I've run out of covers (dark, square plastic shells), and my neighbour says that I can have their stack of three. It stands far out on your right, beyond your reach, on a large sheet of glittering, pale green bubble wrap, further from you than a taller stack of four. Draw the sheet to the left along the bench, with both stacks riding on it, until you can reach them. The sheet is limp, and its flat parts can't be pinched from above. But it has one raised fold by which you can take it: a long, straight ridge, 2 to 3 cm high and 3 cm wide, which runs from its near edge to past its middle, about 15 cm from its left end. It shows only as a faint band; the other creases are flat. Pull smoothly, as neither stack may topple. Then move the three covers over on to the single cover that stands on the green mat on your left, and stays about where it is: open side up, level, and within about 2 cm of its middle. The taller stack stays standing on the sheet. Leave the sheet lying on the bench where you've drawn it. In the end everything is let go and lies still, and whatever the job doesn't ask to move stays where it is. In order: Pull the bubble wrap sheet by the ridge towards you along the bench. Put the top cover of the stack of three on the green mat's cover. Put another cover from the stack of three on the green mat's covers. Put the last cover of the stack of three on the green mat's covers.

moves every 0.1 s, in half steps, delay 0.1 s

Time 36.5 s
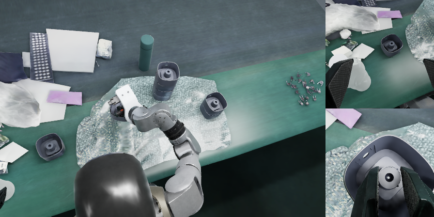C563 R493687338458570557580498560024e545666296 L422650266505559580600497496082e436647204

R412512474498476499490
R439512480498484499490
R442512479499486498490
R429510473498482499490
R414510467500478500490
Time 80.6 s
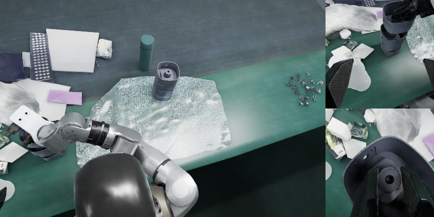C563 R432674309439571536550499586024e501645292 L422650266505559580600497496082e436647204

R493498490
R495500494
hold
hold
hold
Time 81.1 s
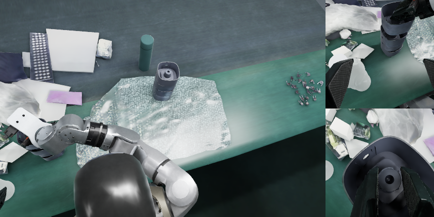C563 R431674308439570536549498587024e500645292 L422650266505559580600497496082e436647204

hold
R500512500
R500526500
R500530500
R501526498
R499516498
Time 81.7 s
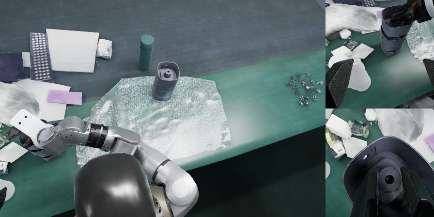C563 R431678309439570537550498587024e501647292 L422650266505559580600497496082e436647204

R499512496
R499506498500498500514
R501506496498498499512
R501504496498498499510
hold
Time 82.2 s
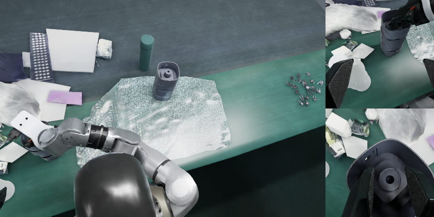C563 R431679308438570536549498587034e501648292 L422650266505559580600497496082e436647204

R501504498
R501504498
R502490501
R502472501
R500448500
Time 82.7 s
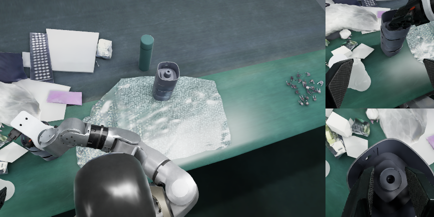C563 R431677308439570536548497588034e501647292 L422650266505559580600497496082e436647204

R501434498
R515424500502500509540
R529420502504500516540
R537420500508500521535
R540424497508498521515
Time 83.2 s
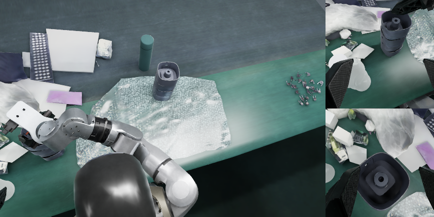C563 R434662310435565539549497587077e502643294 L422650266505559580600497496082e436647204

R526450495506498514505
R511472497502498507500
R501492496
hold
hold
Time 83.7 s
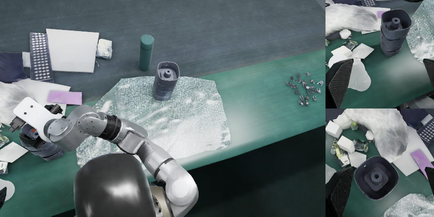C563 R438656309431560541549497587082e505645296 L422650266505559580600497496082e436647204

hold
hold
hold
hold
hold
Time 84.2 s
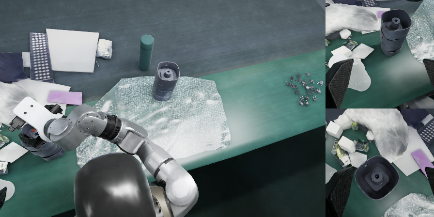C563 R438656309431560540549498587082e505645296 L422650266505559580600497496082e436647204

hold
hold
hold
hold
hold
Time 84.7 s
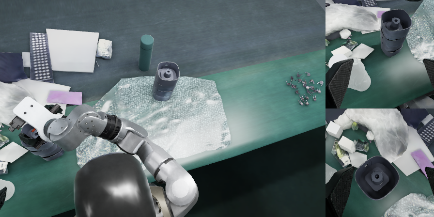C563 R438656309431560540549498587082e505645296 L422650266505559580600497496082e436647204

hold
hold
hold
hold
hold
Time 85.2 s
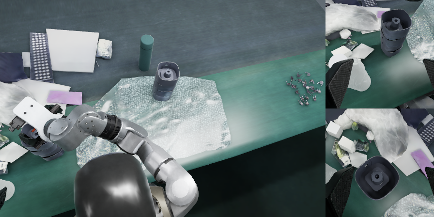C563 R438656309431560540549498587082e505645296 L422650266505559580600497496082e436647204

done
